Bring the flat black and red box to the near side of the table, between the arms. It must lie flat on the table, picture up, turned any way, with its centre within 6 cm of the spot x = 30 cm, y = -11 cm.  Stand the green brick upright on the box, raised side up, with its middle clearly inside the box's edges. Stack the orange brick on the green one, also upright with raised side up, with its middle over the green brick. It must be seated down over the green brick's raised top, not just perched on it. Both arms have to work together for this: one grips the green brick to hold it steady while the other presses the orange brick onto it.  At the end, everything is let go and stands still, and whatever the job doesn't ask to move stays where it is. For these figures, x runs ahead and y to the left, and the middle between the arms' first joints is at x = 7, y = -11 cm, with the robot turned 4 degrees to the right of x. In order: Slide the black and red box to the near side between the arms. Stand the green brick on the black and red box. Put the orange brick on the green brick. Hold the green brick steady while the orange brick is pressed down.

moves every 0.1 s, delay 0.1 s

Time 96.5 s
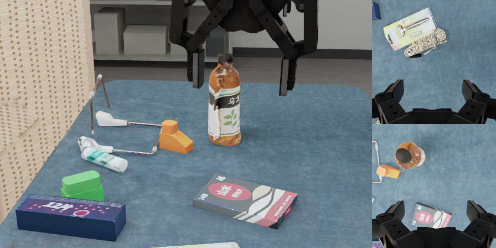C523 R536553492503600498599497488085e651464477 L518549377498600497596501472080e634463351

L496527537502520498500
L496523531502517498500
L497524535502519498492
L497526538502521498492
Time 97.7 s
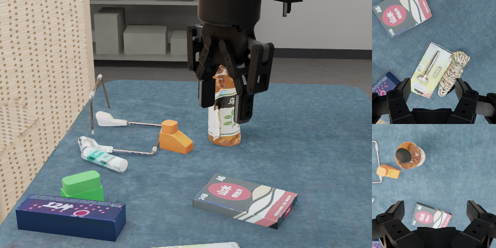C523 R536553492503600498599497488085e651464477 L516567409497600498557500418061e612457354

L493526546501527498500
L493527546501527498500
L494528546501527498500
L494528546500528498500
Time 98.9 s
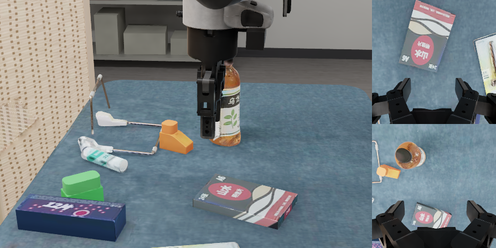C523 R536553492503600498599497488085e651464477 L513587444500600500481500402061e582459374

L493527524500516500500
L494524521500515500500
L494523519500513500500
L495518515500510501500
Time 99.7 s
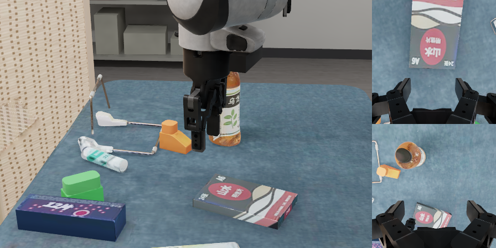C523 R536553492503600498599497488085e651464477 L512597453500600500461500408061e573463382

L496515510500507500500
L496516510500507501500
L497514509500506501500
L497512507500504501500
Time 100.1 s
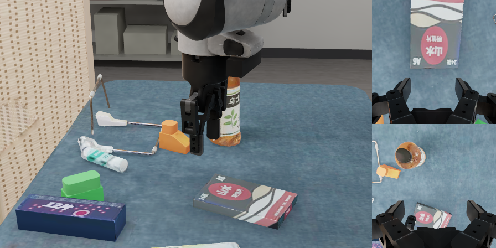C523 R536553492503600498599497488085e651464477 L512599454500600500457500410061e571465383

L498509506500503500500
L497507505
L497506504
L497506504
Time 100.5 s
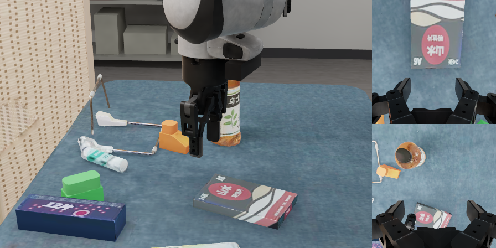C523 R536553492503600498599497488085e651464477 L512600455500600500456500410061e570465384

L498506503
L498505503
L499503502
hold
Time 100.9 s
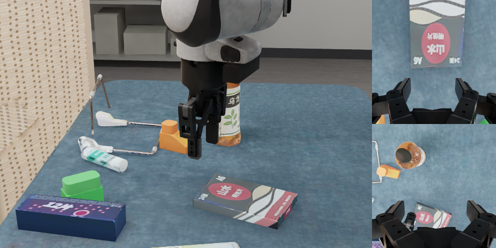C523 R536553492503600498599497488085e651464477 L511602456500600500454500411061e569466385

hold
L500498499
L500498499
L501498499
L501498498
L501498498
L501498498
L501498498
L501498498
L493505503
L485511507
L483522508
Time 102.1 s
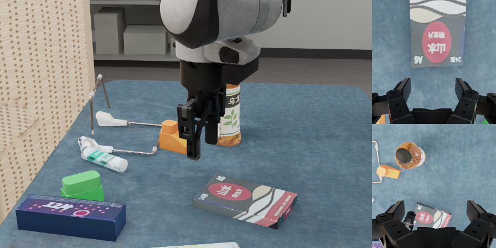C523 R536553492503600498599497488085e651464477 L511602457500600500454500411061e568467386

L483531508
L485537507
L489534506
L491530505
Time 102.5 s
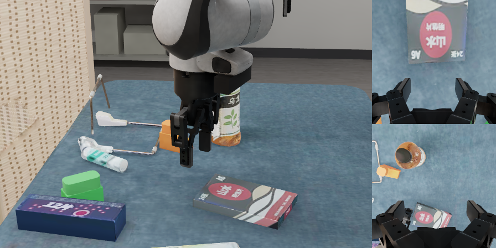C523 R536553492503600498599497488085e651464477 L508608458500600500453500412061e564470388

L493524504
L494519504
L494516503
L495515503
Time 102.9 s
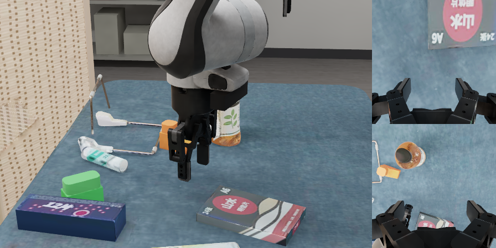C523 R536553492503600498599497488085e651464477 L507613458501600500452500412061e561473391

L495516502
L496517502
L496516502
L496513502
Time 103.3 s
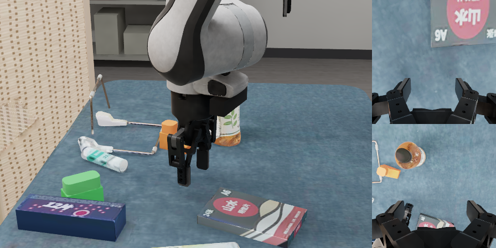C523 R536553492503600498599497488085e651464477 L507616458501600500452501412061e559474391

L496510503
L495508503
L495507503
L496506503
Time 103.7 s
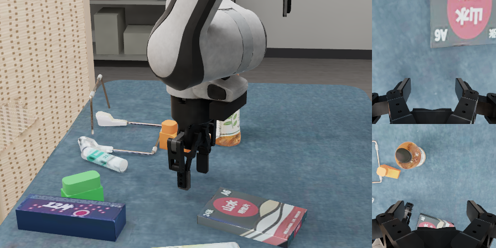C523 R536553492503600498599497488085e651464477 L507617458501600500452501412061e559475392

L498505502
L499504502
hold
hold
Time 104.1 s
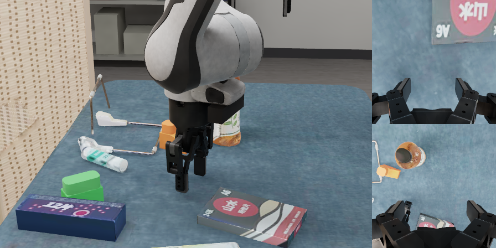C523 R536553492503600498599497488085e651464477 L506619459500600500454500411061e558476393

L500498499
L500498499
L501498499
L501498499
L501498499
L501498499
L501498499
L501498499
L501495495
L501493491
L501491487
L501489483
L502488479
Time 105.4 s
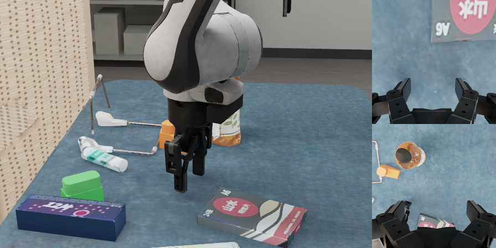C523 R536553492503600498599497488085e651464477 L505619459500600500454500411061e558476393

L503488477
L504488476
L505488475
L505491473
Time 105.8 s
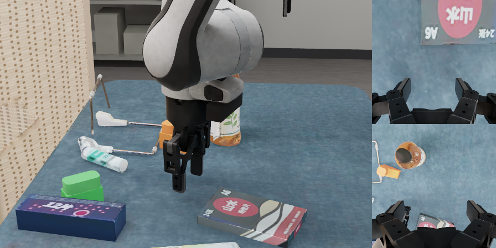C523 R536553492503600498599497488085e651464477 L504617454500600499456499410061e559474391

L506494473
L506496478
L506499482
L506502486
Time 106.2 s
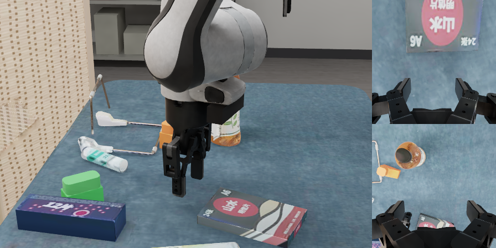C523 R536553492503600498599497488085e651464477 L505616449500600499456499410061e560472388

L506503487
L505502489
L504504491
L504505492
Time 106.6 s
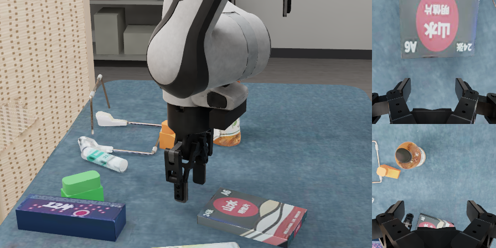C523 R536553492503600498599497488085e651464477 L505617447500600499456499410061e560472388

L503507492
L503507493
L502506494
L501505495
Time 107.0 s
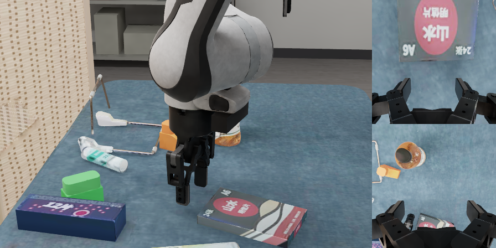C523 R536553492503600498599497488085e651464477 L506618446500600499456499410061e560472387

L501504495
L501504496
L500504496
L500503497
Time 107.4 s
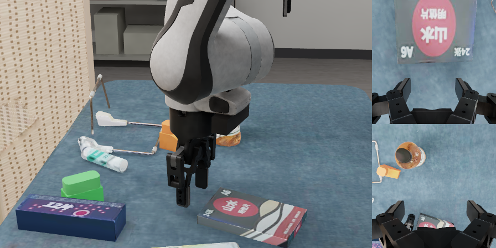C523 R536553492503600498599497488085e651464477 L506618445500600500455499411061e560472387

L500502499
hold
L501501502
L501500502
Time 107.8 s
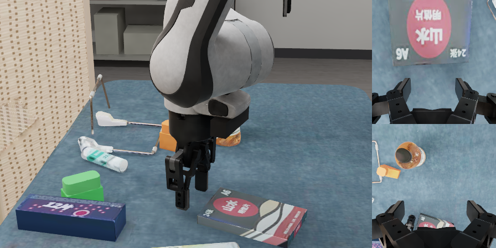C523 R536553492503600498599497488085e651464477 L506619444500600500454500411061e560472387

L501500502
L501500502
L501500502
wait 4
L504500498
L508500496
L512500494
L516499492
L520498489
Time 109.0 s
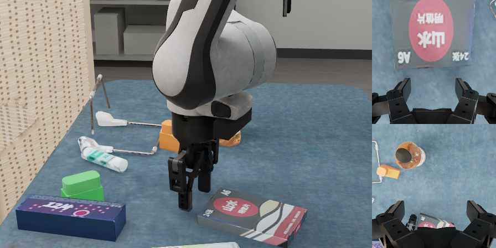C523 R536553492503600498599497488085e651464477 L508620444500600500453500412061e560472387

L523496486
L532493480
L540490475
L537489476
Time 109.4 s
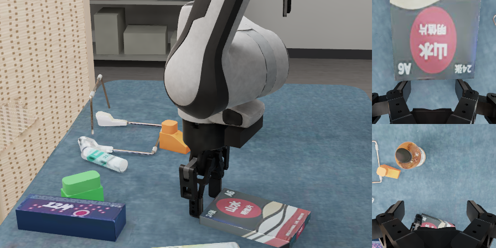C523 R536553492503600498599497488085e651464477 L513621442501600501452501412061e561471387

L540489474
L541490473
L536490476
L532489479
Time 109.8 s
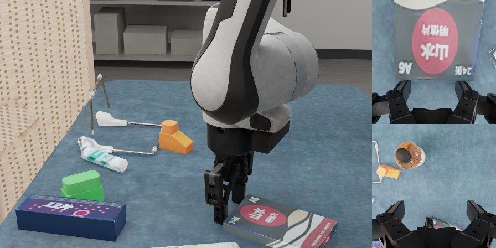C523 R536553492503600498599497488085e651464477 L523621437501600500452501412061e565468384

L519477486
L508465493
L503454496
L501447495
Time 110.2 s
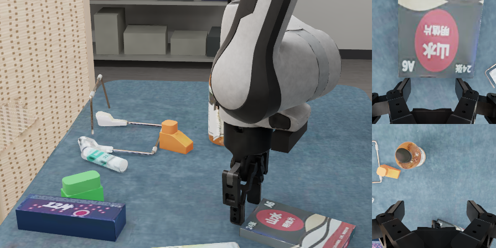C523 R536553492503600498599497488085e651464477 L528618435501600501454502411061e570465382

L502457492
L504470490
L506483489
L507493489
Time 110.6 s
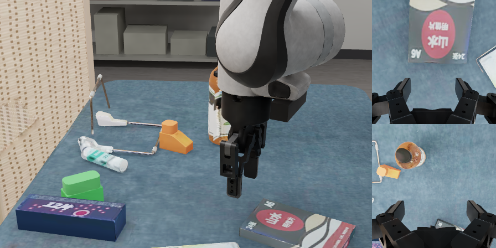C523 R536553492503600498599497488085e651464477 L526608436499600502454501411061e577461377

L507496490
L506495491
L504494493
L503493495
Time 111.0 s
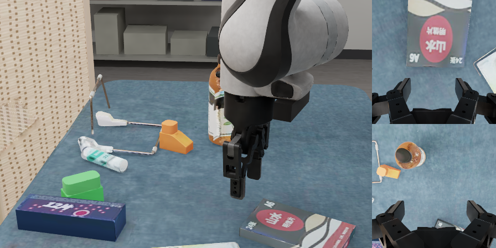C523 R536553492503600498599497488085e651464477 L527608434500600500454501411061e579460376

L501494497
L501496498
hold
hold
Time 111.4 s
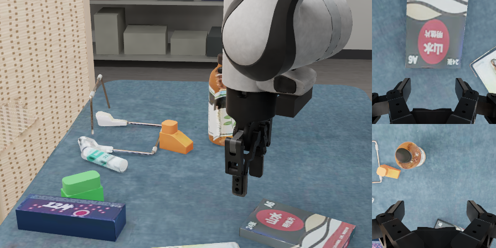C523 R536553492503600498599497488085e651464477 L528606433500600500454500411061e581459375

L500502501
L500502502
L499502502
L499502502
L499502502
L499502502
L499502502
L499502502
R496501495500496500500 L499502502
R491502489499493500500 L499502502
R484505481499486500495 L499502502
R477507475498481500495 L499502502
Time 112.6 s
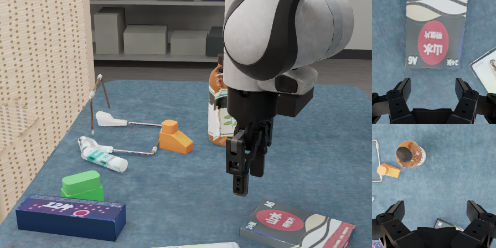C523 R536553491502600498600498491085e651464478 L528606433500600500454500411061e581459375

R470511471497477500492 L499502502
R466514470497474499500 L499502502
R463516472496473498494 L494498503500498500500
R462517474496473497500 L488493503500496500500
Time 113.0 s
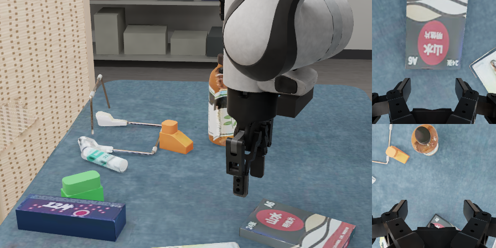C523 R530555484500600498599500512077e647462481 L528606433500600500454500411061e581459375

R461518478496473496494 L479487504500492500500
R460519481496473496500 L471484504500488500500
R460521485496473497494 L463482504499484500500
R460523488495473497500 L458482505499481500500
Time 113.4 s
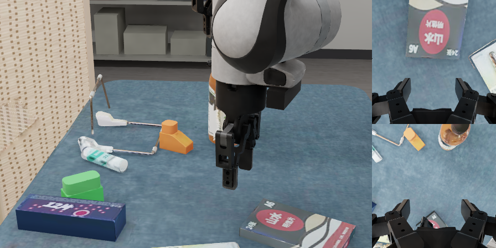C523 R522558478502600497592499538070e635458483 L523603435500600501459501409061e580459375

R461526492496473497494 L457484506499480500500
R462527495496473497500 L456486506499479500500
R463529499496473497495 L457489506499479499500
R464531503496474497500 L457490506498479499500
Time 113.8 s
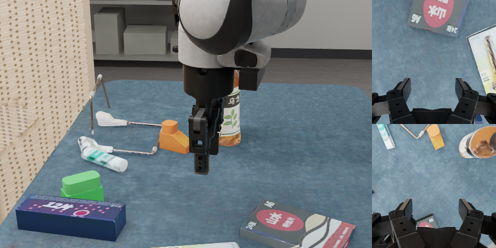C523 R513564476504600496579499562064e622457483 L510598436500600502477501403061e577460375

R466534508496474497500 L457492506498479499500
R468536512497474497500 L457492507498479500500
R471539517497476497500 L456493506498479500500
R473541519498479497500 L456494506498479500500
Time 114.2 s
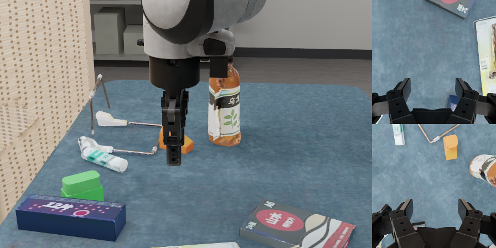C523 R505572479507600496560499580062e609457483 L498595439500600502496502400061e571463377

R477542523498486498500 L459495505497481500500
R480544526498491498500 L462496504497482500500
R482543528498496499500 L466496503497484501500
R486543531498498499500 L467497503497485501500
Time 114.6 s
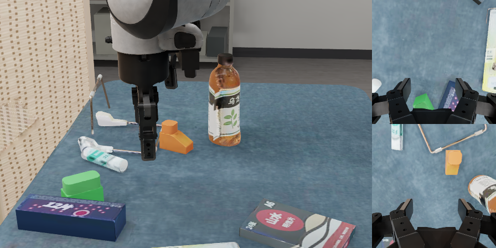C523 R501582486509600497548499588062e598459483 L487594441501600502514502401061e565466379

R488542534 L466497503497485501500
R490540532 L468497502497485501500
R492537530 L463499503497484501500
R493534526 L461501503497484501500
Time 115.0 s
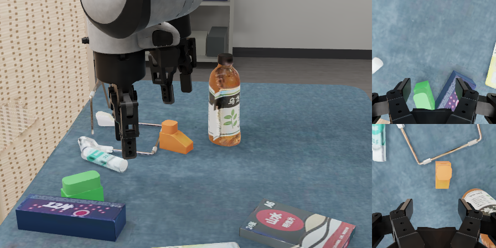C523 R499593495509600496548499588062e589461483 L478594442501600502528502404061e559470382

R493527519 L466501503497486501500
R493519512 L469504503497488501500
R493512506 L474504503497489501500
R493508502 L478504503497490501500
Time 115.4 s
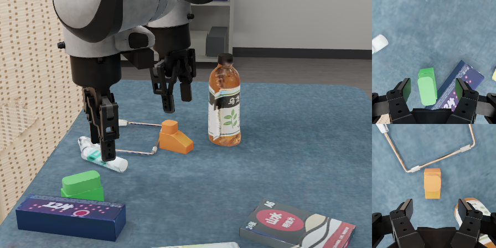C523 R499599500510599496548499588062e584463484 L469596443501600502539501408061e554474384

R493506502 L480502502497491501500
R494506502 L485499501497493501500
R496506502 L488499500498494501500
R498505502 L490499499498494501500
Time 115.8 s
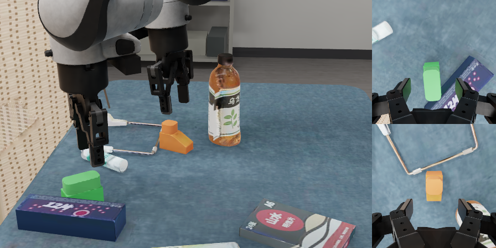C523 R498600501509599495547500588062e583464484 L464599444501600502545501411061e550478386

R499503501 L491499499498494501500
L491500499498494501500
R501498499 L491500500498494501500
R501497499 L492499500498495501500
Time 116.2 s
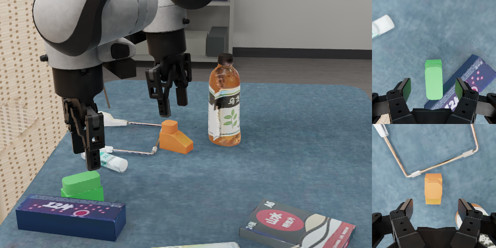C523 R497602501510599495547500588062e581465485 L463601444501600502548501412061e548480387

R501497499 L494497500498496501500
R501497499 L496494500498497502500
R501497499 L497493499498497502500
R502497499 L497492499498497502500
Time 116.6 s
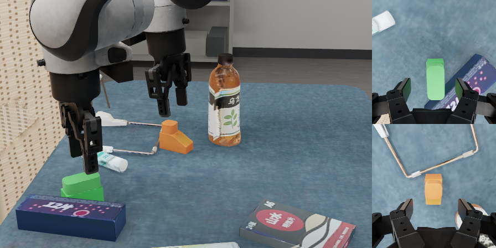C523 R497601501510599495547500588062e581465485 L462602444502600502550501413061e547481387

R502497499 L498492499498498501500
R502497499 L499494498
R502497499 L500495497
R502497499 L501497497
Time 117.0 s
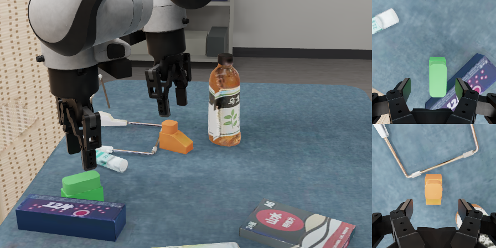C523 R497601501510599495547500588062e581465485 L461601445501600501552500415061e548481388

R502498499 L501498497
R502498499 L502498497
R502499499 L502498498
R503499499 L502498498
